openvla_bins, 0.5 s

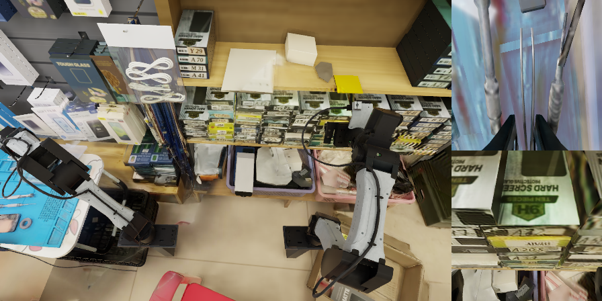R 368 -75 762, 4 -41 91, 100 2 -4, 98. L -675 76 951, -19 45 87, 23 -85 48, 15. Camera 874, -1 -52 -86

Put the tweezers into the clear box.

128 128 128 128 128 128 255 128 125 125 128 128 128 39
